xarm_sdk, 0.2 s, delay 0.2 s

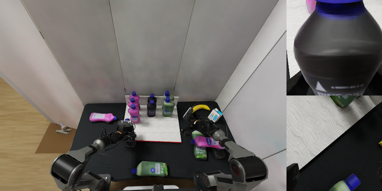R 321 -253 143, 49 15 -86, 70 -66 28, 99. L 280 145 115, 48 -35 -80, -22 -93 28, 70. Camera -115 41 975, 65 0 -76, -2 -100 -2
right.set_servo_cartesian([321.5, -252.8, 142.6, 161.9, -25.2, 54.8])
right.set_gripper_position(845)
left.set_servo_cartesian([279.6, 144.7, 114.8, 160.7, -31.9, -2.8])
left.set_gripper_position(599)

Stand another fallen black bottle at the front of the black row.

right.set_servo_cartesian([254.9, -325.9, 146.7, 164.7, 10.9, 72.3])
right.set_gripper_position(849)
left.set_servo_cartesian([349.7, 25.5, 150.0, 165.9, -58.7, 0.2])
left.set_gripper_position(254)
